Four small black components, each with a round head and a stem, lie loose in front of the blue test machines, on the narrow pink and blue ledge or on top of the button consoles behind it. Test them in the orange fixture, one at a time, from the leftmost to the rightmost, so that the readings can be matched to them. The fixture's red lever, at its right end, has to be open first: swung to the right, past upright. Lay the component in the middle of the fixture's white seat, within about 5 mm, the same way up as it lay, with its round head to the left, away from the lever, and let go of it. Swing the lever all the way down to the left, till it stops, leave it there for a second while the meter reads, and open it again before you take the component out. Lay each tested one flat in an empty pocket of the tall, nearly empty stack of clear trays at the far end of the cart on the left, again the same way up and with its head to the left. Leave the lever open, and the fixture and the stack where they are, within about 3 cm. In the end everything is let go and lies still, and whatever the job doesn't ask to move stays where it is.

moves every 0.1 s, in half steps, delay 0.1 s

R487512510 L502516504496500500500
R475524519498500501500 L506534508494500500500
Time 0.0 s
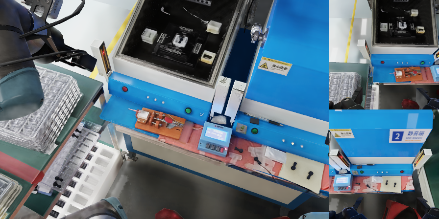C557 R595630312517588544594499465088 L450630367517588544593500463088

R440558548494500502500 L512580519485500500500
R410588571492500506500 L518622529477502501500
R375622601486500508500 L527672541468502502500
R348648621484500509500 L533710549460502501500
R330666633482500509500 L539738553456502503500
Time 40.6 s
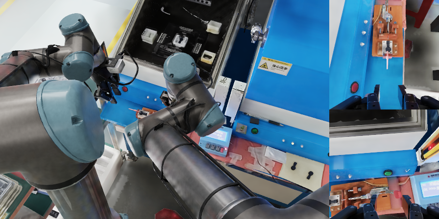C557 R518707379508597522592501460047 L459712399524597491471498404034

R511570506501480493500
R487546510500492494500
R451528518496498484500
R419518525491502473500
R404518531489504468500
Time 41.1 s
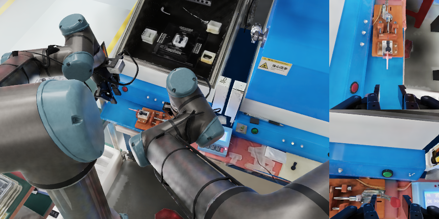C557 R519717380511597523596496471047 L459712399524597490471498404034

R396522532488504466500
R409528526489504472500
R425532522492502480500
R448532515495502487500
R467532509497500493500
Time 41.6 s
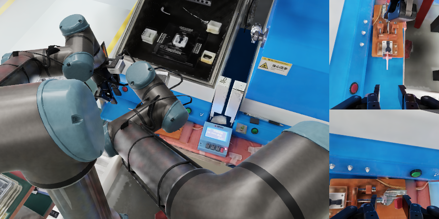C557 R505720385526595518593481470047 L459713399524597490471498404034

R480522504
R490516502
R496508500
R498504501
hold
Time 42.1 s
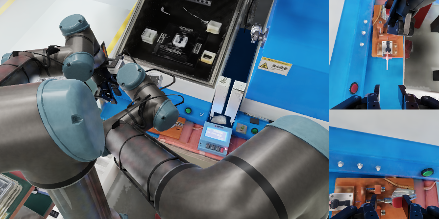C557 R502723386528595517593478470047 L459713399524597490471498404034

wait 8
L500498500500500500491
L500498500500500500491
R505498496 L500500500500500500491
R508494494
R522496491
R537498485
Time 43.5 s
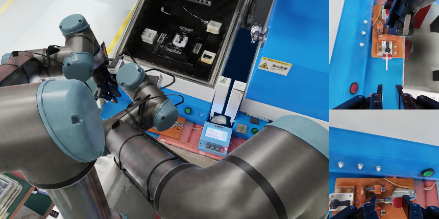C557 R502723386528595517593478470047 L459712399524596490471498404025

R541500485
R542504487
R534502488
R527498491
R525484492
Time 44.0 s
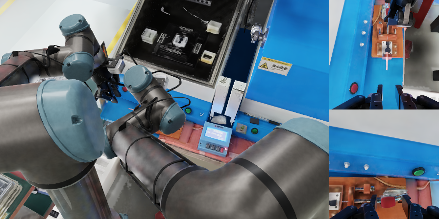C557 R507724384528595517593478470047 L459712399524597490471498404025

R525470492
R529460492
R532454489
R546456485501500502500
R558462483502500506500
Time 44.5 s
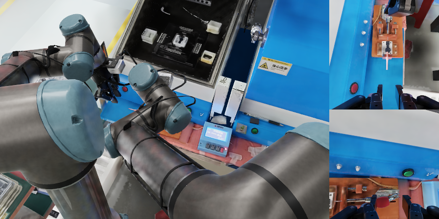C557 R510720383528595517593478470047 L459712399524597490471498404025

R577476477506498515500 L514502497502500504500
R591490474508498525500 L527504491503500507500
R593502473511496532500 L561512479508498518500
R590510472513496536500 L590518467511498528500
R562498477511496528500 L613524460514496535500
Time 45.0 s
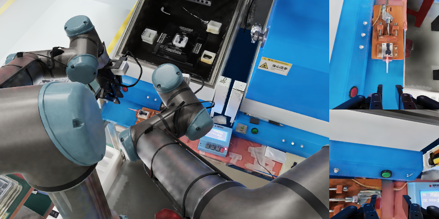C557 R521717380519596520595487470047 L462713398521597491471498404025

R533484480508498518500 L627528456517496541500
R511458478505498511500 L608540462514496535500
R495436476502498506500 L587550469511498528500
R490434476 L556554479507498517500
R488438477 L533554486504498509500
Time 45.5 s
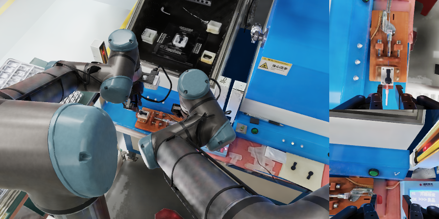C557 R526713377509597524596498471047 L478718393503600499473500404025

R491454484 L517540493
R494470490 L509526496
R498482494 L503514497
R498490496 L501508497
R499494498 L501504497
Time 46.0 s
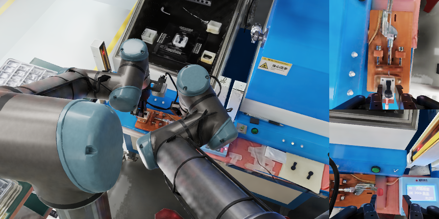C557 R525707374509597524596498472047 L481724391501600500474500404025

R499496498
hold
hold
hold
hold
hold
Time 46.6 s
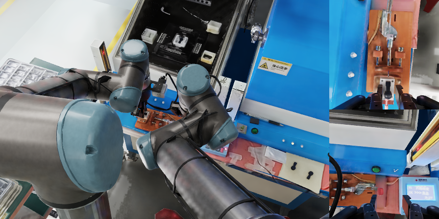C557 R525706374509597524596498472047 L481724391500600500474500403025

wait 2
R519504494498502501487 L500498500500500500475
R538506487496504502487 L498498501500500500475
R589512470493508505487 L500498500500500500475
R636518453490512506490
R687528434487518510500 L500498500500500500486
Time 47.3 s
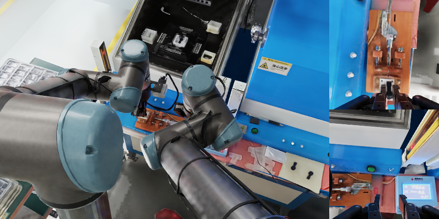C557 R529707373508597523595499470035 L481724391500600500474500403014

R725534421483522511500 L498498501500500500487
R751544410481524512500 L498482501500502500487
R764550405481524512500 L498464501500502500487
R771556402479524511500 L477420501
R772562399479524511500 L455382501
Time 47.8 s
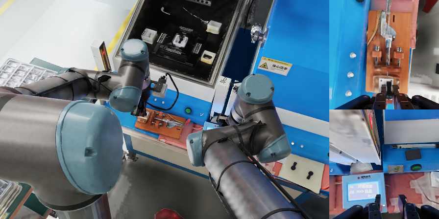C557 R563712361505599513592501460034 L481723391500600499473500404013

R757566405480524510500 L413344499
R744566409480522510500 L377318496500502500490
R697554426484518509500 L333322493500504500490
R656544442487514505500 L299332490
R601530463493510503500 L270362487502506499490
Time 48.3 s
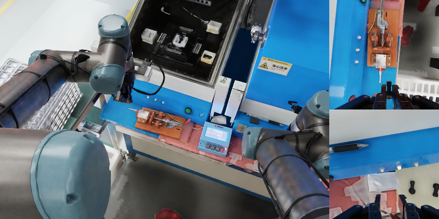C557 R597721349501600504587501450034 L470703391500600499473499404013

R562520477494506502500 L252386485502506499490
R532510489 L238412484502506499490
R517506495 L231428483500508500490
R508504499 L245442484500506500490
R504502500 L262452483500506500490
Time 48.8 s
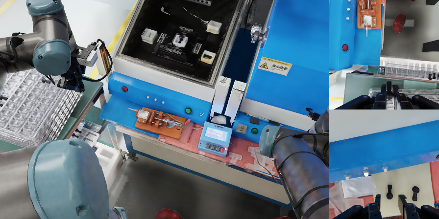C557 R609724344500600500585500447034 L431684389501600500469500405013

L308478486
L351502490
L402524493
L440540496
L467534498
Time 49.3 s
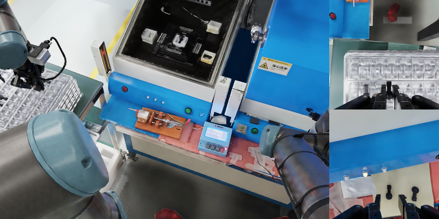C557 R609724344500600500585500447034 L405681387501600499467500405013

L484526498
L493516499
L496508500
L497504499
hold
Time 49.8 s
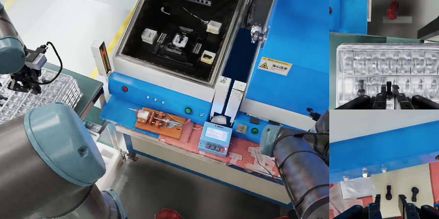C557 R610725344500600500585500447034 L401685387501600500467500406013

hold
hold
R500518500 L498500501500502500521
R502536499 L498500501500502500521
R502550499 L498500501500502500521
R501558497 L498500501500500500521
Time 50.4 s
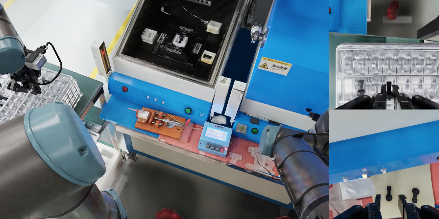C557 R610726345500600500585500447034 L401685387501600500467500406015

R501546497 L500480500500500500516
R501532497 L500460500
R499518498 L500440500
R499510498 L500426500
R499504498 L500440500
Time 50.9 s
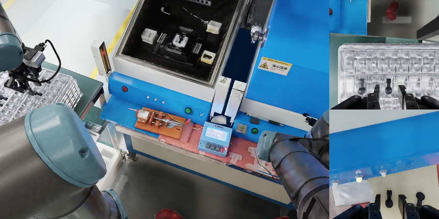C557 R610732344500600500585500447034 L401682387501600499467500406034

L500456500
L500474500
L500486500
L501492502
hold
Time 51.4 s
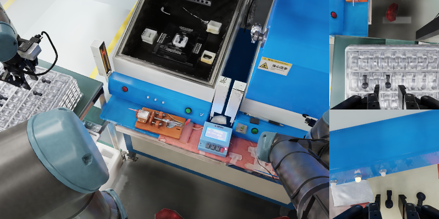C557 R610733344500600500585500447034 L401676387501600499467500406034

hold
L500504500
L500506500
L500506500
L500506500
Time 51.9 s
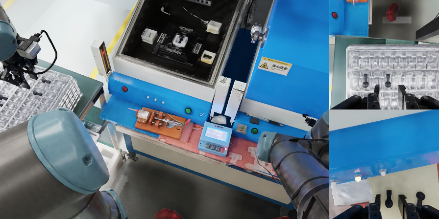C557 R610733344500600500585500447034 L401675387501600500467500406034

L500506500
L500506500
L500506500
hold
hold
hold
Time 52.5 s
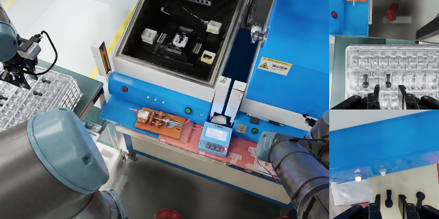C557 R610732344500600500585500447034 L400676387501600500467500406034

hold
hold
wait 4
R500500500500502500466 L507482501
R500500500500502500466 L513468505
R500500500500502500466 L541442516500498494500
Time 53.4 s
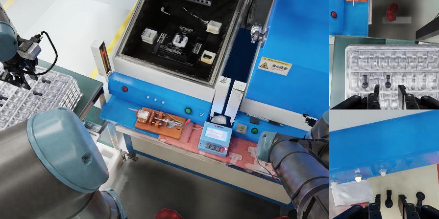C557 R610732344500600500585500447034 L401675387501600499467500406034

L566420525498498490500
R500500500500500500481 L599430535497496486500
R500500500500500500487 L621448543493496483500
R500484500500500500487 L614474540494496485500
R498466501500500500487 L598494533495496487500
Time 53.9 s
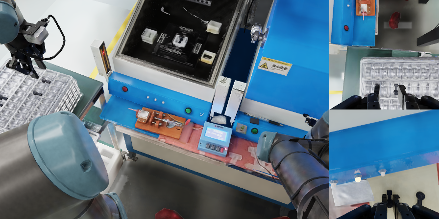C557 R610732344500600500584500446013 L411666391506600498468500405034

R472444505500506500490 L590516530495498489500
R445428509500514500490 L586532530495498489500
R391420519500528500490 L601570536495498487500
R345418527500542500490 L614604542494496485500
R302416534500554500490 L614634540494496485500
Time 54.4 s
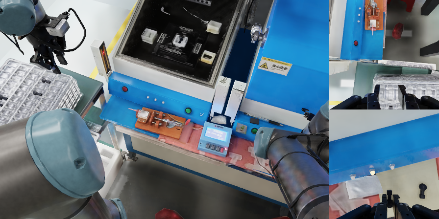C557 R604725346500600500581500441013 L425669396512599495469499405034

R272416535500562500490 L606654537494496485500
R253420541500566500490 L582638527495498489500
R244422545500570500490 L560618519496498491500
R238434558500572500490 L539582510498498494500
R236444567500572500490 L522552506
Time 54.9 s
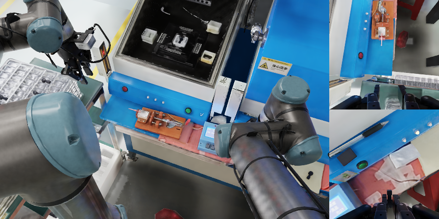C557 R570713352500600500559500419013 L439689401519598493471499404034

R237462580500574500490 L512528502
R238478588500574500490 L507514501
R243500601500574500490 L504508500
R245516611500574500490 L504504500
R252532622500574500490 L502504499
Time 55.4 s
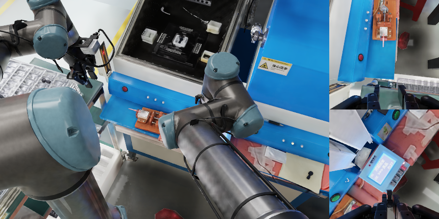C557 R531707365500600500524500403013 L441693402519598493471499404034

R254544627499574498490
R270550625499570498490
R283550619500566500490
R326558597500554500490
R364564575500542500490
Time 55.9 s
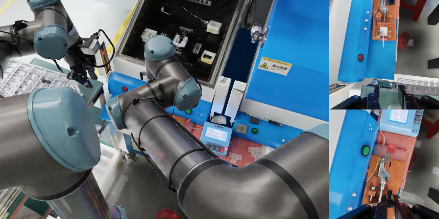C557 R496713384500600500486500401013 L441694402520598493471499404034

R412566549500528500490
R449564528498516501490
R472548516500508500490
R488532507
R493518503
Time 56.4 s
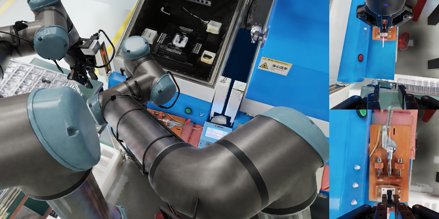C557 R482722391500600500472500404013 L441694402520598493471499404034

R498510501
R500506500
hold
hold
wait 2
R502502499500500500534
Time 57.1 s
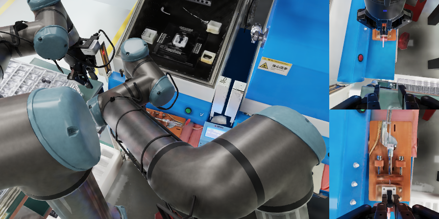C557 R481723392500600501471500404013 L441694402520598493471499404034

R500500500500500500534
R500500500500500500534
R500500500500500500534
R500482500500498500523
R502464499500498500508
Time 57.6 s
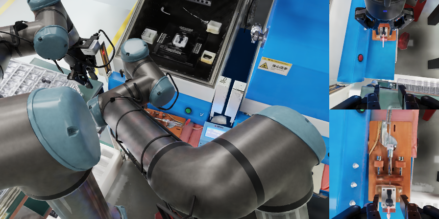C557 R482724391500600500472500404043 L441694402520598493471499404034

R515424494502482499500 L513508499
R529384492506466498500 L523516497
R555376482508436494500 L551540492498500496500
R581378475514410492500 L575566489498500494500
R610400463515378485500 L592588486497500493500
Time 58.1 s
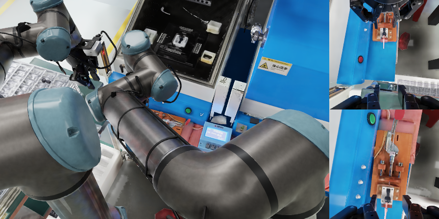C557 R484715391501600501481501402047 L443695402520598493471499404034

R634418453518352480500 L600606485496500491500
R647442448519336473500 L587596486497500493500
R657460444518326469500 L570584486498500494500
R645488449516338465500 L547558489
R636510453514350466500 L529536492
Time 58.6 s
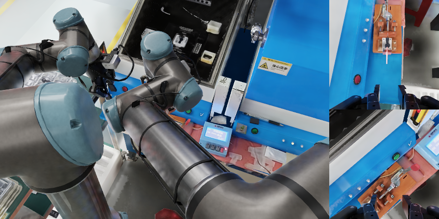C557 R503702384506599513554508416047 L456709400523597491471498404034

R617550463511374469500 L517520495
R597586473508396473500 L510512498
R568594487505430481500 L506506498
R545592499504456488500
R514570507501478491500
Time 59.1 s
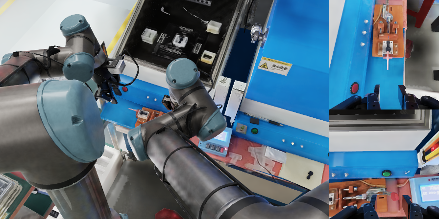C557 R519710379509597523593500464047 L459713399524597491471498404034

R487544512500490494500
R450526521496498484500 L496496502
R418514527491502473500 L496496502
R401514532489504468500 L496496502
R394518533488504466500 L496496502
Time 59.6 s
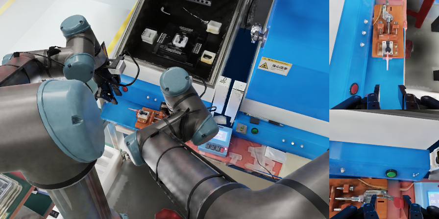C557 R516718381514596522595493471047 L460713399524597491471498404034

R408526529490504471500 L496496502
R423530523492502480500 L496496502
R446530516495502487500
R463528511497500493500
R479520507
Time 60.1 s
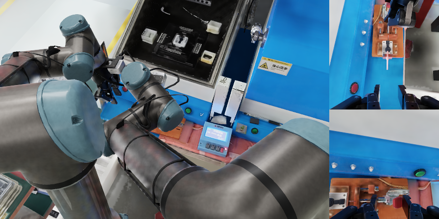C557 R504722385528595517593478470047 L459713399524597491471498404034

R489512505
R493506503
R497502503
hold
hold
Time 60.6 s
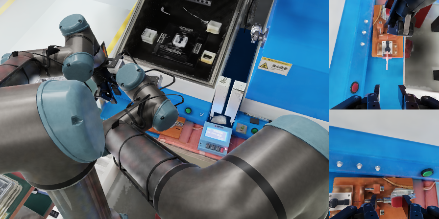C557 R502723386529594517593477470047 L459712399524597491471498404034

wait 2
L502502499500500500491
R497500499 L502502499500500500491
R501496497 L502502499500500500491
R506492498
R520494492
R536496487
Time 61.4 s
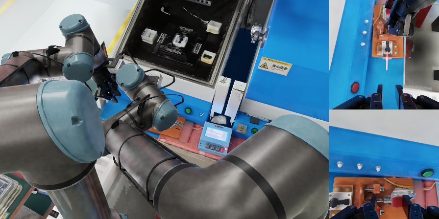C557 R502723386529594517593477470047 L459712399524597491471498404025

R541500485
R540500488
R533498491
R525494492
R523480493
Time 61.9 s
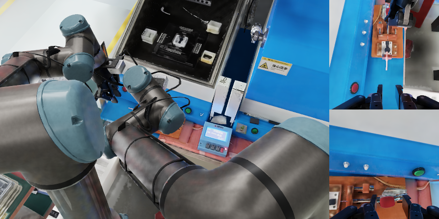C557 R507724384529594516593477470047 L459713399524597491471498404025

R523468493
R527458493
R533452491
R547454487502500504500
R556458484503500507500
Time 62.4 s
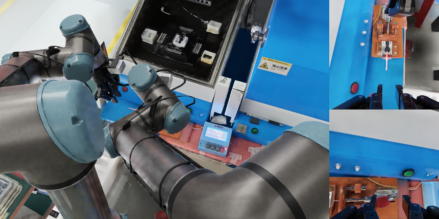C557 R510721383529594517593477470047 L459713399524597491471498404025

R575472478507498517500 L514502497502500504500
R589486474511498526500 L525504492503500507500
R593498473514496533500 L561512479506498519500
R591506474513496536500 L591518469510496529500
R560494478511496528500 L616524461513496536500
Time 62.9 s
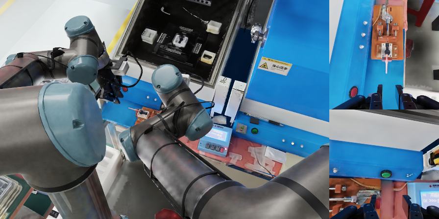C557 R520717380522596519594485470047 L461713398522597491471498404025

R532480483508498520500 L630528458514496540500
R508454482505498511500 L610540463514496533500
R493434477503500507500 L587550471511496526500
R489432479 L555554482509498516500
R488436477 L532554489506498510500
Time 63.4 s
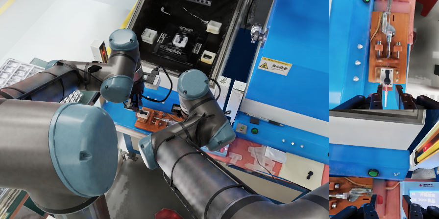C557 R526714377510597524596497471047 L479718392504600498474499404025

R491452484 L517540493502500506500
R494466490 L507526497
R496478495 L504514498
R497486497 L502508499
R497490499
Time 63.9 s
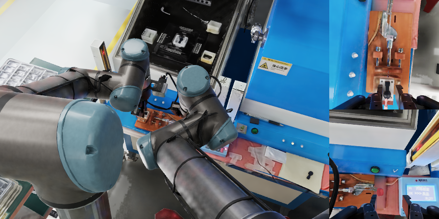C557 R525708375509597524596498471047 L482724391500600499474500403025

R498494501
R498496501
hold
hold
hold
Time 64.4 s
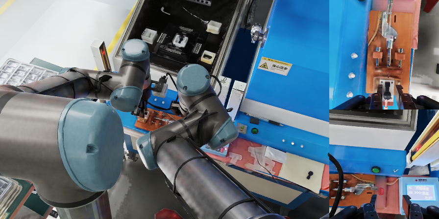C557 R525706374509597524596498471047 L482724391500600499474499403025

hold
R512504497501510502487 L500498500500500500475
R523506493500522504487 L500498500500500500475
R554512480501554513487 L500498500500500500475
R584518468500582522490
R618524456501616530500 L500498500500500500486
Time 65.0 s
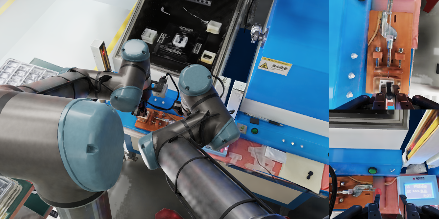C557 R527707374509597524593501462035 L482724391500600499474500403014

R642528446502642536500 L500498500500500500487
R661532440503662538500 L498480501500500500487
R671534436501674539500 L498460501502500499487
R675534432500680537500 L468424507
R679534431499682535500 L439394510
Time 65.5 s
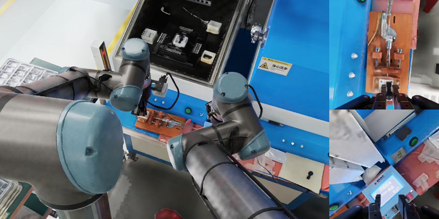C557 R548711366507598518542514410034 L482722391500600499474499403013

R679534431498684531500 L388364516500502500490
R681534430497686529500 L346342520
R681534430496686528500 L311330524500504500490
R680536428495686526500 L288324526
R680538428495688524500 L268336526500506500490
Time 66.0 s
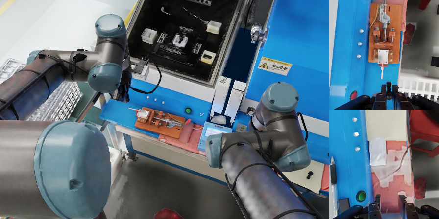C557 R575715356505599512449513415034 L465702394500600499473500404013

R680538428493688520500 L254348528
R680538428492688518500 L237380528500506500490
R679536431492688516500 L225408531500506500490
R667534433490674513500 L229440529500506500490
R656532438491662510500 L237464528500506500490
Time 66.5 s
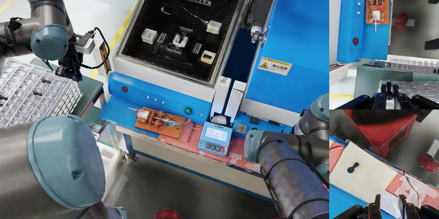C557 R602721346502600505400502496034 L428682399500600499470499405013

R625526451492630508500 L282496522
R598522460493602505500 L326518518
R565514473494566502500 L383538511
R538510482496540502500 L430550507
R520506490498522501500 L461542505
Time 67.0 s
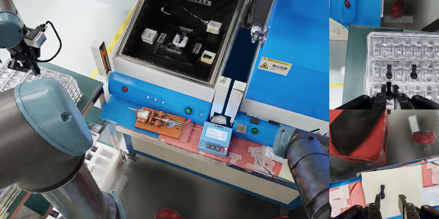C557 R619724340500600501416500555034 L399680402500600499468499405013

R510504494498510501500 L481532501
R505504496 L489520500
R504504498 L494512500
R502504499 L496506500
R502502499 L498504501
